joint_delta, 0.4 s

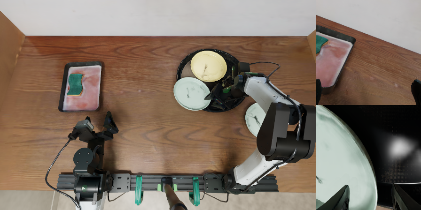R joints -4 112 71 -48 -28 28, 354 -203 42, 7 45 -89, -53 -74 -41, 43. L joints -1 0 0 -8 -5 -19, 241 266 160, 99 9 -14, 13 -94 31, 92. Camera 63 35 789, 34 1 -94, 1 -100 0

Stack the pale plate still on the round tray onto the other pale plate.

R499500490498501498501
